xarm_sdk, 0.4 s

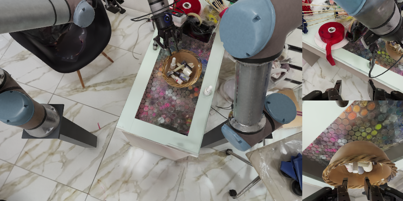R 295 -115 125, -64 -34 -69, 48 -88 0, 33. L 456 113 222, 10 -55 -83, -99 -17 -1, 50. Camera -206 -8 897, 33 -1 -95, 0 -100 1
right.set_servo_cartesian([294.9, -115.5, 125.3, -179.7, 46.3, 28.8])
right.set_gripper_position(320)
left.set_servo_cartesian([455.7, 112.8, 221.6, -179.1, -34.1, -81.0])
left.set_gripper_position(483)

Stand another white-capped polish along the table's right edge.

right.set_servo_cartesian([285.0, -120.4, 94.3, -180.4, 46.4, 19.1])
right.set_gripper_position(251)
